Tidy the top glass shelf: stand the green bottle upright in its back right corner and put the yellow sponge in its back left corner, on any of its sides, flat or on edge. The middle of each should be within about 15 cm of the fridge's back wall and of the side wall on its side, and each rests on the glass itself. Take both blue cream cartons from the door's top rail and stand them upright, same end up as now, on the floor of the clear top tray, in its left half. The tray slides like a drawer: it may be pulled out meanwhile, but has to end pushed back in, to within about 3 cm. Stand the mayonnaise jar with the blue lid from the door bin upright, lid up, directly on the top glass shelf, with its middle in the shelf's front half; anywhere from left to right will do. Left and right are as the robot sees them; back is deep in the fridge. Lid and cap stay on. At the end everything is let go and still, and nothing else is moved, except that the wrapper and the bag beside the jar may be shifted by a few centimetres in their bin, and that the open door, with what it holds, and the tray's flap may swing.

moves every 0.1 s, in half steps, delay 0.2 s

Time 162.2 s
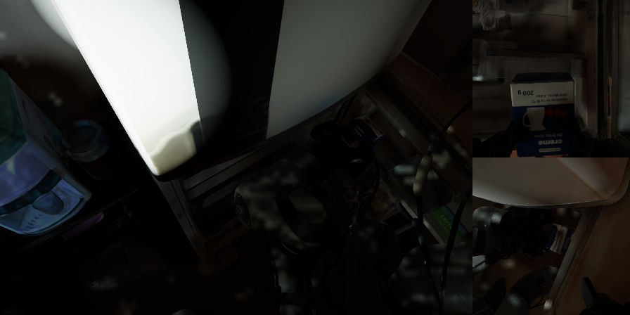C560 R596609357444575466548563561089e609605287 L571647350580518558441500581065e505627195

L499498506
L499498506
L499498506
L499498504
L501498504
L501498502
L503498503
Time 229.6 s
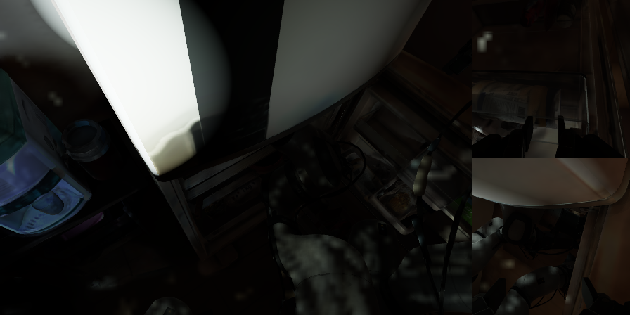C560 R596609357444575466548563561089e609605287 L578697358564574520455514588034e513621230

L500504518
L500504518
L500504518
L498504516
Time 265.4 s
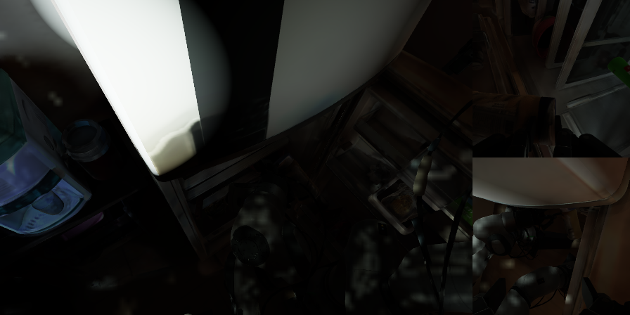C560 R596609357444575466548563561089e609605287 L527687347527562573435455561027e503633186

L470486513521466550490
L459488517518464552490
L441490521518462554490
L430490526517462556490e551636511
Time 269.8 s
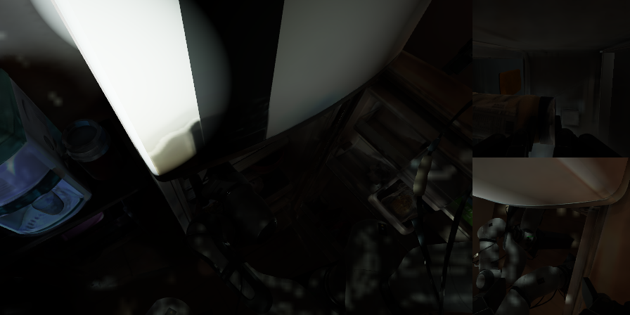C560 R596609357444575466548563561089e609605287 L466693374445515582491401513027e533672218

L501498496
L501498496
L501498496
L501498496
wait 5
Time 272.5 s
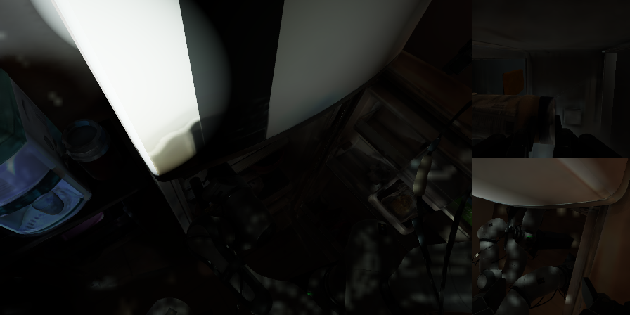C560 R596609357444575466548563561089e609605287 L466695373445515582492401512026e533673217

L499510504
L499510504
L499510504
L500510502
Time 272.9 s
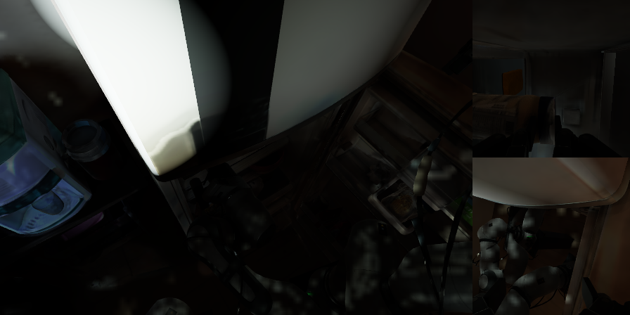C560 R596609357444575466548563561089e609605287 L466695373445514583492401511026e533675217

L500510502
L500508500
L500508500
L500508500
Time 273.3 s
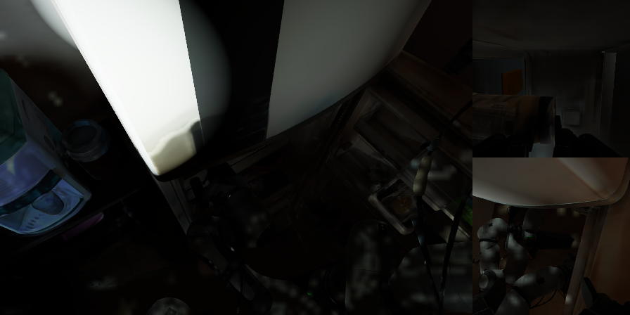C560 R596609357444575466548563561089e609605287 L466695374445514582492401511026e533675217

L500508498
L500508498
L500508498
L500506498498500500540
L500504498498500500540
L507504489498500500540
L513496481498500500531
L524486463500500498522
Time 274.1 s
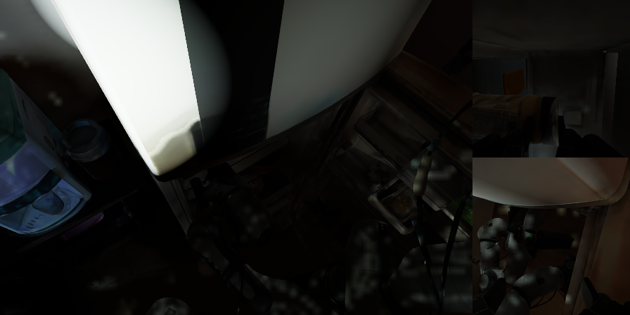C560 R596609357444575466548563561089e609605287 L466697374445515582492401512039e533675217

L534478445502502499513
L545472427
L545464418508502502500e447568365
L536456420511500505500e443576371
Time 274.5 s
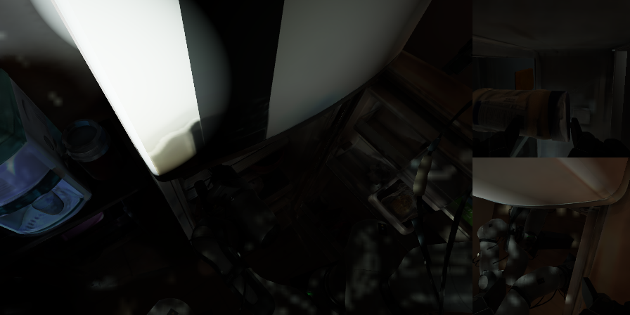C560 R596609357444575466548563561089e609605287 L469701371445519581490402516066e532676212

L527450431513500505500
L516446444515500508500
L507448454515500506500
L503450464513500505500
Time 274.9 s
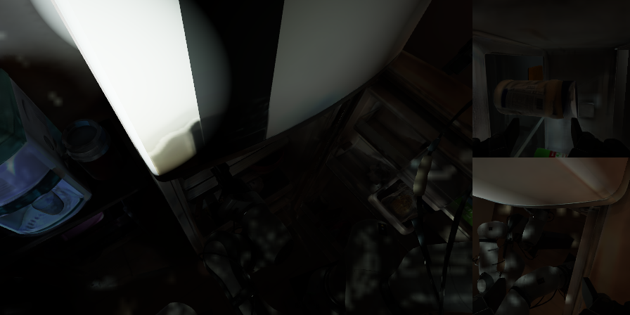C560 R596609357444575466548563561089e609605287 L477702361446521581489402518066e526680197

L502452467511500505500
L501454469511500505500
L503456470511500505500
L503456470511500505500
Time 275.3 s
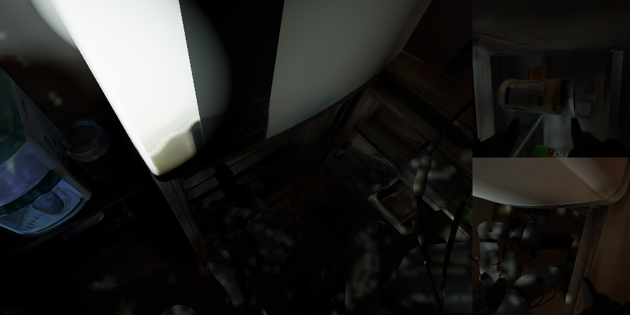C560 R596609357444575466548563561089e609605287 L479701357445520581489402517066e522684191

L503454472511500505500
L500454475511502505500
L495454480511502505500
L492456484511500505500
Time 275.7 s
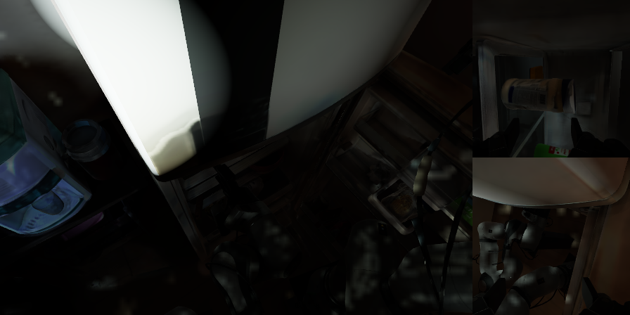C560 R596609357444575466548563561089e609605287 L481701355445520581489402517066e520686188

L491458485509500504500
L493458486509500504500
L493458486509500504500
L495462488509502504500
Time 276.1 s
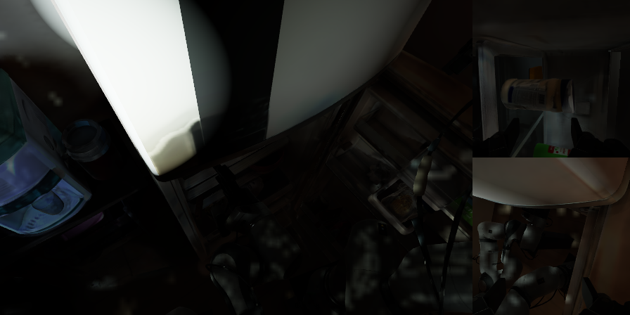C560 R596609357444575466548563561089e609605287 L481701355445519581490402516066e519687187

L498470491506500501500
L499482494
L500492498
hold
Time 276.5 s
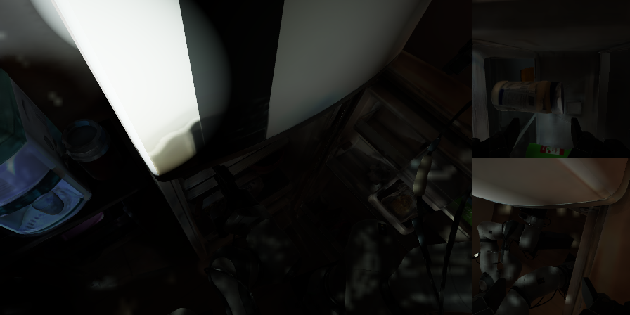C560 R596609357444575466548563561089e609605287 L480696353445515582492401512066e517689185

L499506504
L499506504
L501506504
L501506504
L501506504
L501506504
L501506504
L503506505
L503506503
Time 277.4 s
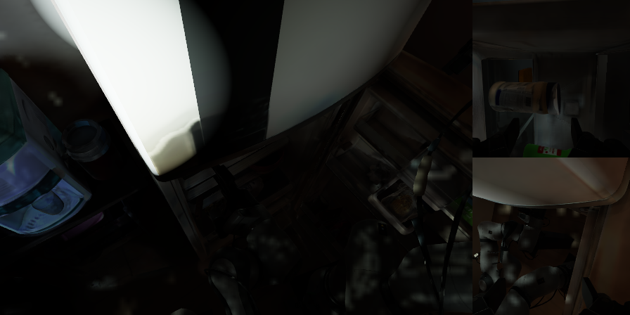C560 R596609357444575466548563561089e609605287 L480695352445514582492401512066e517689184

L504504501
hold
hold
hold
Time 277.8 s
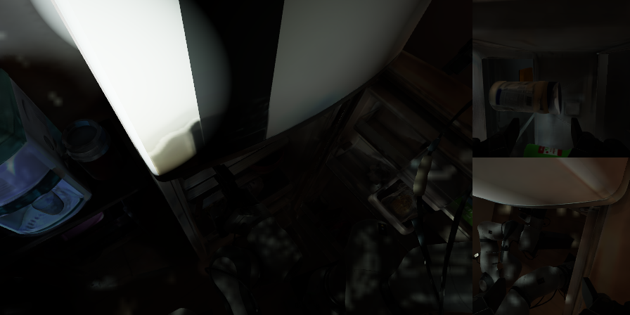C560 R596609357444575466548563561089e609605287 L480696353445515582491401512066e517689185

hold
hold
hold
hold
hold
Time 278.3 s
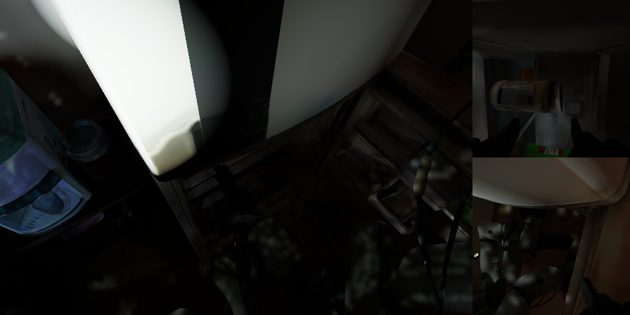C560 R596609357444575466548563561089e609605287 L480696353445515582491401512066e518689185

hold
hold
hold
hold
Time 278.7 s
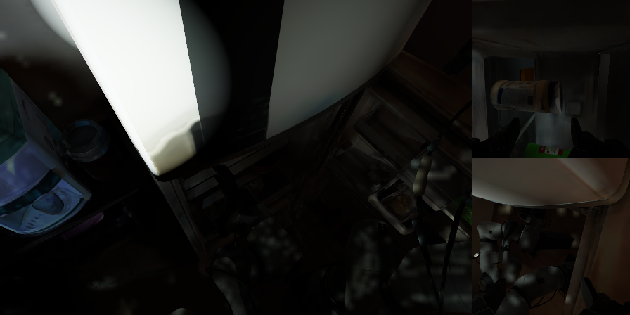C560 R596609357444575466548563561089e609605287 L480696353445515582491401512066e518688185

hold
hold
hold
hold
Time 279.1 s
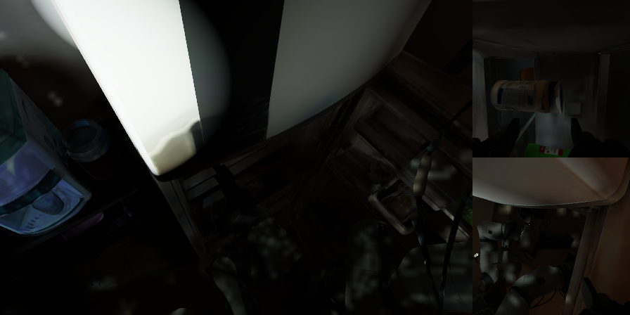C560 R596609357444575466548563561089e609605287 L480696353445515582491401512066e518688185

hold
hold
hold
hold
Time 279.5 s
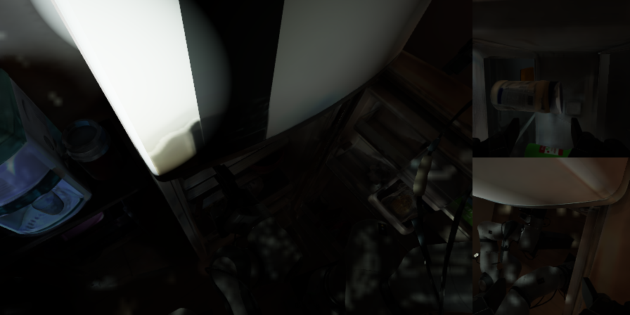C560 R596609357444575466548563561089e609605287 L480696353445515582491401512066e518688185

done
